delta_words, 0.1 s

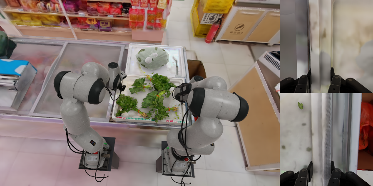R 394 1124 560, 0 100 0, 100 0 -7, 37. L -172 1127 672, -1 100 0, 100 1 -8, 37. Camera 1226, 1 86 50, 100 -2 0

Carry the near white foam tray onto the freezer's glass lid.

R left 58 up 10 away 8 tipaway 0 close 37 L left 51 up 10 away 8 tipaway 0 close 36
